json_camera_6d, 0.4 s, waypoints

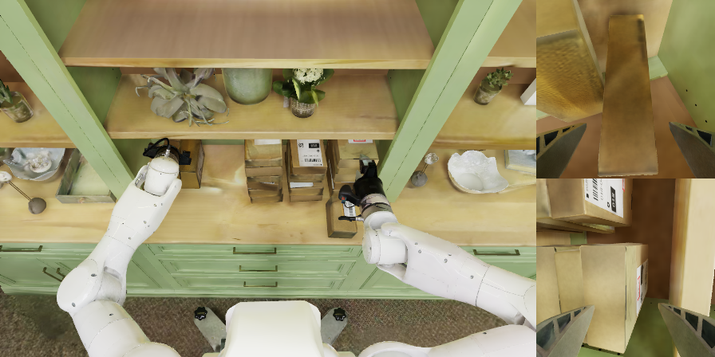R 275 -38 982, -1 -65 76, -1 -76 -65, 60. L -337 -106 1163, -18 -35 92, -94 -21 -27, 75. Camera 1085, -1 -54 -84
{"right": {"position": [0.275, -0.038, 0.982], "rotation": [-1.000, 0.015, 0.005, -0.014, -0.757, -0.654], "gripper": 0.060}, "left": {"position": [-0.337, -0.106, 1.163], "rotation": [-0.291, 0.910, 0.294, -0.939, -0.214, -0.269], "gripper": 0.075}}

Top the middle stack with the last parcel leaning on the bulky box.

{"right": {"position": [0.275, -0.038, 0.982], "rotation": [-1.000, 0.015, 0.004, -0.014, -0.757, -0.653], "gripper": 0.060}, "left": {"position": [-0.343, -0.121, 1.194], "rotation": [-0.292, 0.910, 0.295, -0.939, -0.214, -0.269], "gripper": 0.076}}
